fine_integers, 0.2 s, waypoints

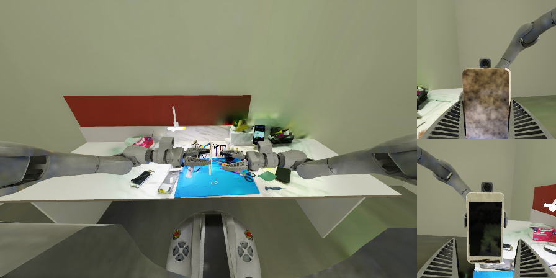R 206 -42 229, 0 100 -1, 100 0 5, 89. L 201 32 251, 0 -100 -1, -100 0 -5, 67. Base. Camera -236 25 592, 87 1 -50, 1 -100 0
20628,-4152,22865,-11884,-12492,-12397,8940,20092,3192,25119,11941,-12563,12371,6693,0,0,0

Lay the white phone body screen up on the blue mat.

20628,-4152,22865,-11891,-12499,-12400,9096,20371,3075,25514,11825,-12456,12489,5484,-16,8,4
